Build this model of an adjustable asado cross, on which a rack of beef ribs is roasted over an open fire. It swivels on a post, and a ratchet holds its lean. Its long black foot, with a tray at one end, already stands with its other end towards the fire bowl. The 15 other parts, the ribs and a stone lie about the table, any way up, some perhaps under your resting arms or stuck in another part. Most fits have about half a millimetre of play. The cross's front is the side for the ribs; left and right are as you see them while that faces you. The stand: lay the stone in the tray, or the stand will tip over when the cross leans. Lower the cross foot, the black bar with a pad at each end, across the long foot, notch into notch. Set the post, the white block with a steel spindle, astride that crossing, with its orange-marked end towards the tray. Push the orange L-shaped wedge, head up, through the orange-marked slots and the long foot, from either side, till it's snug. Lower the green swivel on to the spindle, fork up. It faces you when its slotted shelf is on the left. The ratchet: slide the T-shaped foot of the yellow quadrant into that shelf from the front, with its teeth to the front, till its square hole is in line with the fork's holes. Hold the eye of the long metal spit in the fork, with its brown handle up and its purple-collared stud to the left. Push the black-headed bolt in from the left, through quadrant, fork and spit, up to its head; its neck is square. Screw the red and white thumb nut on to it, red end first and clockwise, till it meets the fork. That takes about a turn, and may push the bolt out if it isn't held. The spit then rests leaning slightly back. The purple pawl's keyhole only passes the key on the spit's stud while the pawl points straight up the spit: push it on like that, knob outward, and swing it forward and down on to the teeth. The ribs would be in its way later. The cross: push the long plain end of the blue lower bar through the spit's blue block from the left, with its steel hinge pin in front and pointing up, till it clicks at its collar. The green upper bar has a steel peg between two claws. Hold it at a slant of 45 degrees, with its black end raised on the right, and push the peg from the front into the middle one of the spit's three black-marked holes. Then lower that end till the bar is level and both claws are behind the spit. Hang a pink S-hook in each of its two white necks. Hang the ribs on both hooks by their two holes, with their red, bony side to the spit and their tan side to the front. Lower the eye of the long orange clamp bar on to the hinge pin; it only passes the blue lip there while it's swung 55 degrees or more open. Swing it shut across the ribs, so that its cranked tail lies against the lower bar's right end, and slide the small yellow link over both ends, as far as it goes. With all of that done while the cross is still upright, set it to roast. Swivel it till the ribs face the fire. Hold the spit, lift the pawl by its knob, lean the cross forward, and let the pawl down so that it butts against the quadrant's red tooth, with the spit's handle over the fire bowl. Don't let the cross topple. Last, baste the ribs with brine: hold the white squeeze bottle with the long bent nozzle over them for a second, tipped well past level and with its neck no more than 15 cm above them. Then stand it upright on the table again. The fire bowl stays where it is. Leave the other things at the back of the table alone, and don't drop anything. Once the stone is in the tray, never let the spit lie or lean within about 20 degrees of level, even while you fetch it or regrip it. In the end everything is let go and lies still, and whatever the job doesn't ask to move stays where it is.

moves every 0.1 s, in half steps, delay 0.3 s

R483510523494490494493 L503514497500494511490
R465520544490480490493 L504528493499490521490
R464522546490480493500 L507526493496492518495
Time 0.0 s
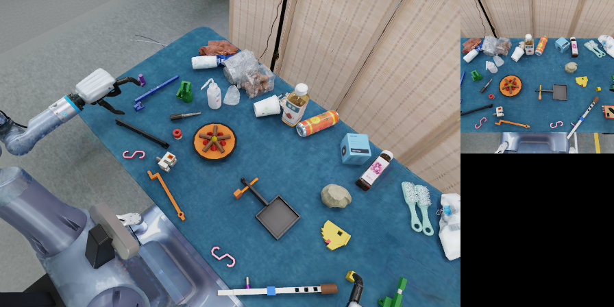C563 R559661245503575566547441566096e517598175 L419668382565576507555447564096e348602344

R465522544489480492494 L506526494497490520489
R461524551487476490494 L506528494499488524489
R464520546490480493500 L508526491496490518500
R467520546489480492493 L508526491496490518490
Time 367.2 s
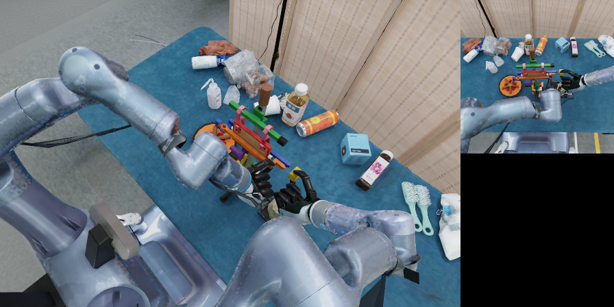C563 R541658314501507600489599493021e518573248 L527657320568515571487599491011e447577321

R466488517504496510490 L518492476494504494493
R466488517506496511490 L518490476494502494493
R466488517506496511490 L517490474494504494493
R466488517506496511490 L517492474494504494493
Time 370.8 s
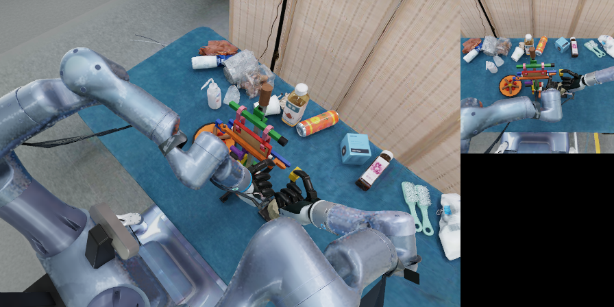C563 R541658314501507600488599493021e518573248 L527657320568515572488599491011e447577321

R466488517506496511490 L517492474494504494493
R466488517506496511490 L517492474494504494493
R475486509503496508490 L517492474494504494493
R483486500501496504490 L517492474494504494493
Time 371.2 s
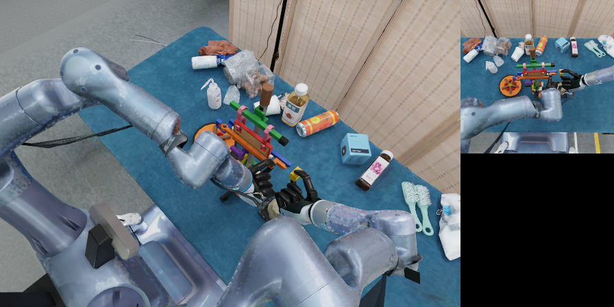C563 R541658314501507600489599493021e518573248 L528657320568516572487599491011e447578321

R490486493500494503490 L515492476494504494493
R494488494499494501490 L514492480496504493493
R496490496 L511494486497504494493
R494494497 L507498490
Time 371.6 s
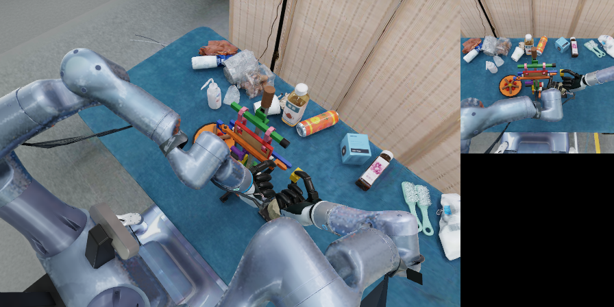C563 R542657313501508600489599492021e518573248 L528656319568516571488599490011e448578320

R496494496499498501490 L504500493
R500494494 L504500496
R504494493499498499490 L503498497
R507496490497498497490
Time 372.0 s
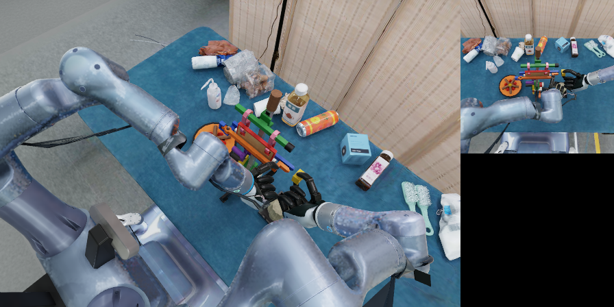C563 R542656312499509600490599491021e518573247 L529656317570515570490599489011e447577321

R506498491
R503496497
R500496500
hold
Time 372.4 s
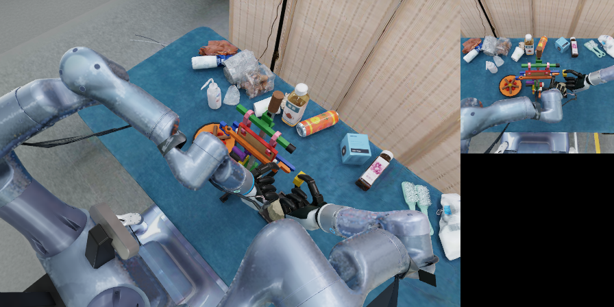C563 R543656310498511599491599488021e518573247 L530656317570515570490599488011e447577321

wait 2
L500500500500500500514
L500500500500500500513
L500500500500500500509
L499502504
L499502504
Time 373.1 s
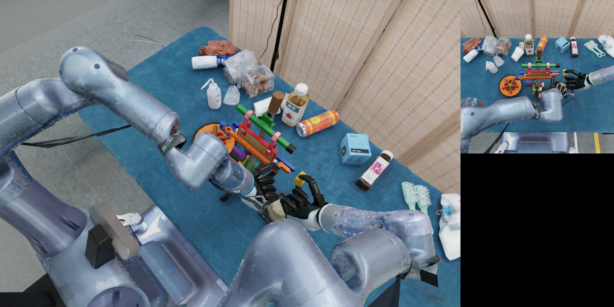C563 R543656310498511599491599489021e518572247 L530655316570515569491599488012e447577321

L497502503
L494498500501500501523
L490492499501498501523
L477492506500502500513
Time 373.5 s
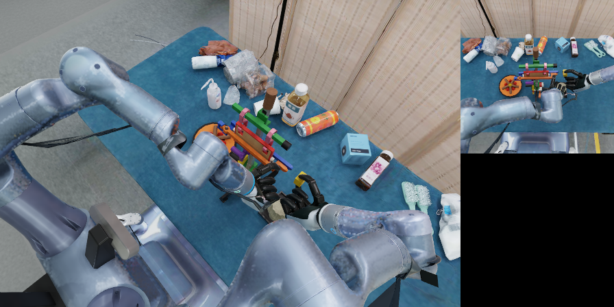C563 R543656310498511599491599489021e518572247 L530655316570515569491599488013e447577321

L466494512500508500505
L466498529501512499500
L475498529503514497500
L479498527501512499500
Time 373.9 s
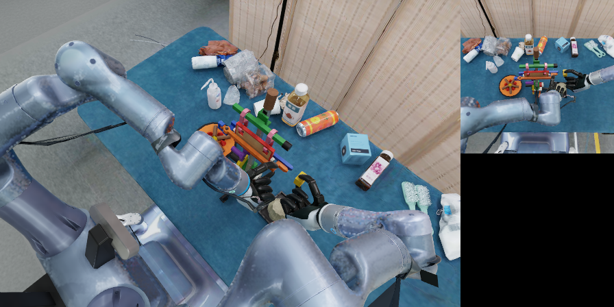C563 R543656310498511599491599489021e518572247 L526655316571516569490599488031e446575323

L490498516501506499500
L492498514500504497500
L492500511501506499500
L489500517500506500500
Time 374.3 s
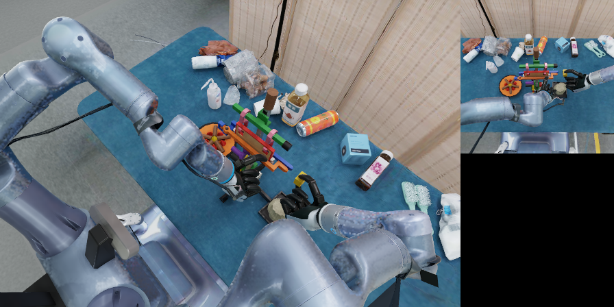C563 R543656310498511599491599489021e518572247 L521655321577515563489599490031e440573331

L492498511500506500500
L492498511500504500500
L492498509500506497500
L493500510
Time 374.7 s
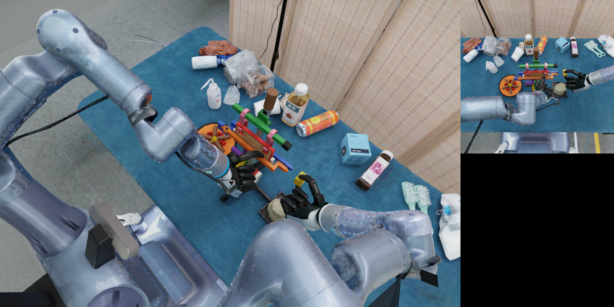C563 R543656310498511599491599489021e518572247 L519655324579514559489599491031e437573335

L499498507
hold
hold
hold
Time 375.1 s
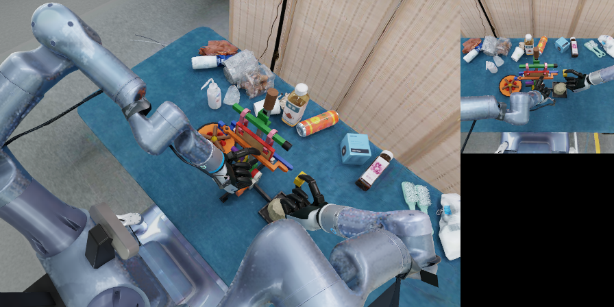C563 R543656310498511599491599489021e518572247 L517655325581513557490599491031e434572338

L499500504500502497500
L494500509501502493500
L499504510500500494477
L507508504500502497477
L507506501500500500476
L503504500500500500489
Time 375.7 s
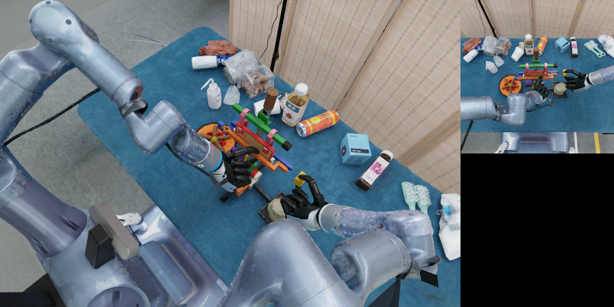C563 R543656310498511599491599489021e518572247 L517655326582511557492599492029e433572339

L500500500500500500493
L499502499500500500493
L499502499500500500493
hold
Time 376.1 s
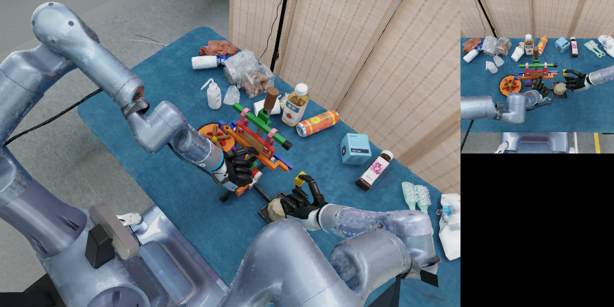C563 R543656310498511599491599489021e518572247 L518656327582511556493599492010e433573339

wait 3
R496500507503500503490 L500500500
R492500511506500506490 L501498501
R490502513506502506490
R492502511504502504490
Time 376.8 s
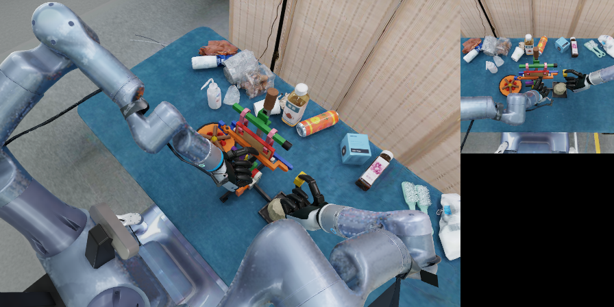C563 R543656310498511599491599489021e518572247 L518656327582510556493599492010e433573339

R493502513506500503490
R493502513507500504490
R496504507
R499502504
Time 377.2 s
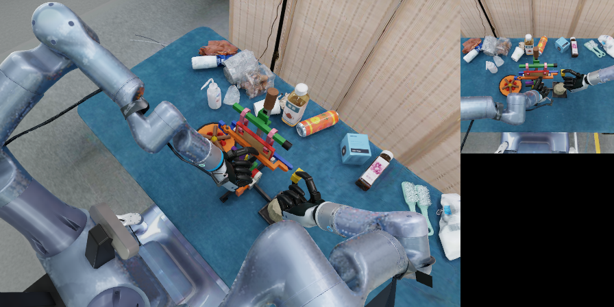C563 R541655313498507600488599493021e519573247 L518656327582511556493599492010e433573339

hold
hold
hold
R496504504499502501490
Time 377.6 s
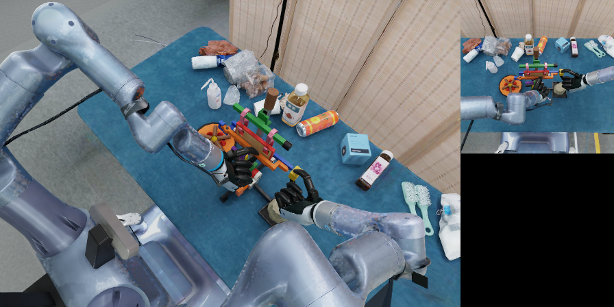C563 R540655314498505600486599495021e519574247 L518656327582511556493599492010e433573339

R493504507499502504490
R492502509
R492500509
R492500509
R492500509
R492502509
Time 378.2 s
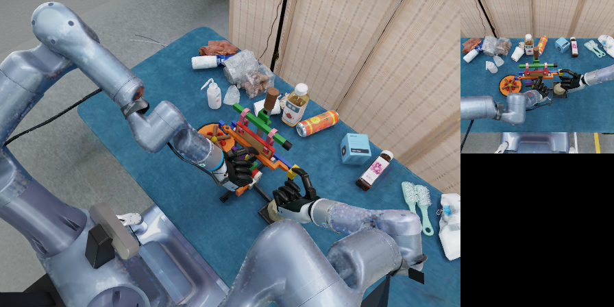C563 R539656315498505600485599495021e519575248 L518656327582511556493599492010e433573339

R490502507
R492500509
R492500509
R493500507
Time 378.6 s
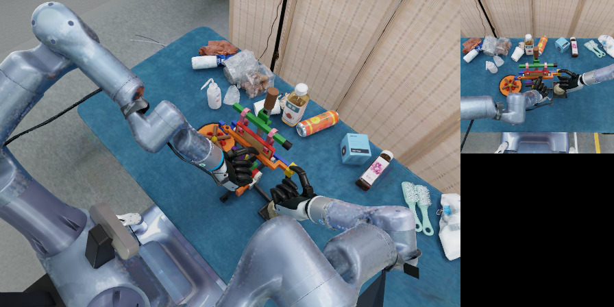C563 R538656317498505600485599494021e518574249 L518656327582510556493599492010e433573339

R496498504
hold
hold
R494500506
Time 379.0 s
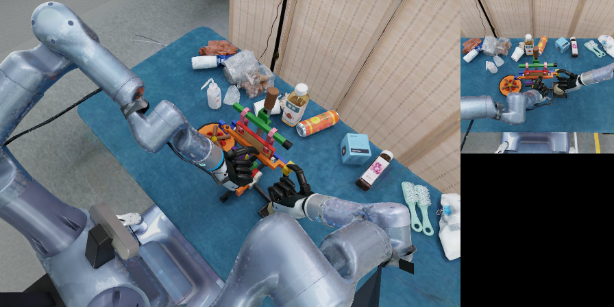C563 R536656318498505600485599494021e518574249 L518655327582510556493599492010e433573339

R492500509
R489500511
R489500511
R487500510
R490500510
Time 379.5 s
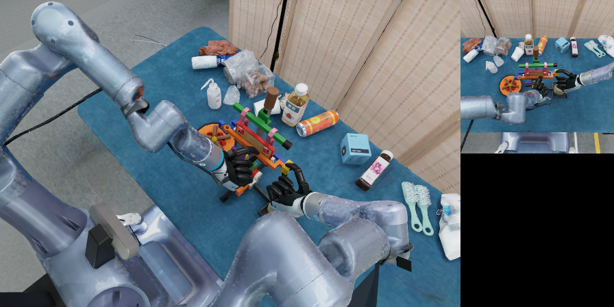C563 R536656319498505600485599494021e517574250 L518655327582510556493599492010e433573339

R494500506
R496498504
R497498503
R497498503
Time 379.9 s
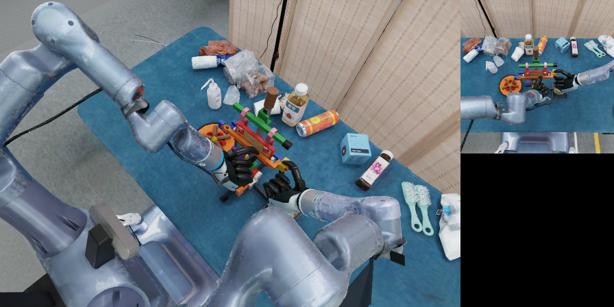C563 R534656320499505600485599494021e516573251 L518656327582510556493599492010e433573339

R496498501
R496498501
R497498503
R497498503
R496498501
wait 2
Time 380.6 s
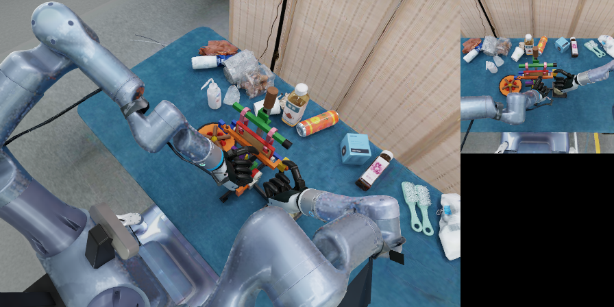C563 R534656321499506600485599494021e516573251 L518656327582510557493599492010e433573339

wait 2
R493500493 L500500497500508500494
R489500486501502501490 L497500497500516500494
R483498483503504503490 L493500496499520501494
R480498480503504506490 L493500499499520501494
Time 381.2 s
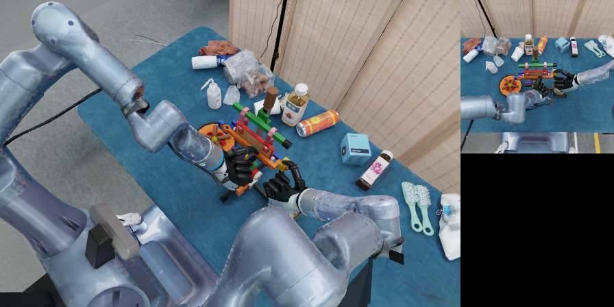C563 R534656320499506600485599494021e516572251 L518656327583510556493599492010e433573340

R476498479503502506490 L493500502500520500494
R473498479504502504490 L492500503501520501494
R477500486 L493500504501512501494
R477498492 L494500509500508500494
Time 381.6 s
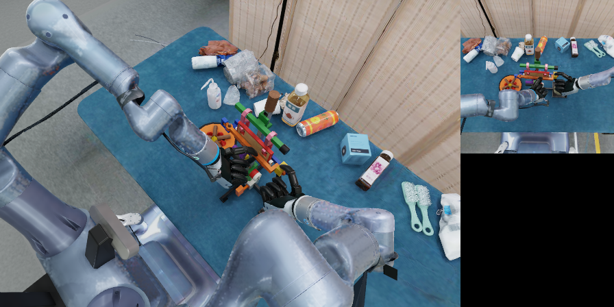C563 R532656317502504600483599497021e516569249 L517656326590511542491599494010e429574344

R476498490500498503490 L494500509501510501494
R474500489501500504490 L494500509501510501494
R477500492 L496500510501506501494
R476498493 L496500510500506500494
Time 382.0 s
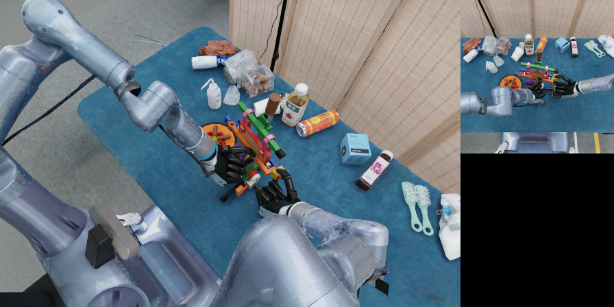C563 R529656315505502600482598499021e515566247 L516656325594511532490599495010e426575347

R473498490501498504490 L496500510501510501494
R473500490 L496500510501510501494
R476498493 L497500511
R479498496 L499500510
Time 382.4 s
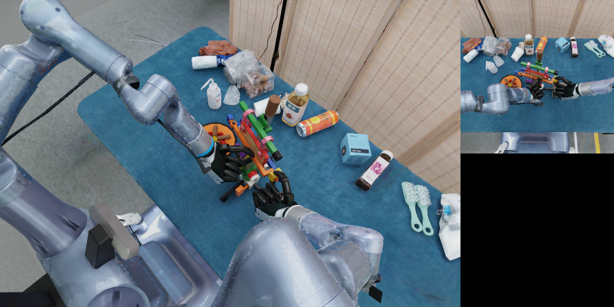C563 R528656313507501600482598500021e515564245 L515656325596511524489599496010e423576349

R480500497501494504490 L500500511
R480500497501494504490 L500500511
R482500499 L500500511
R482500496 L499500510
